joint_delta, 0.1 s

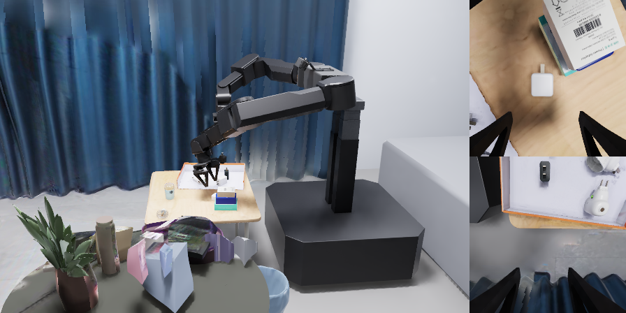R joints -91 51 109 -95 -71 43 64, 402 -265 204, -1 0 -100, 100 -1 -1, 52. L joints 80 -5 -120 58 -72 -17 74, 488 61 83, -24 19 -95, 56 83 2, 74. Camera 575 1781 824, -10 -93 -34, -99 11 0

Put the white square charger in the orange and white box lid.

R500500500500500500500502 L474498520487475503514501
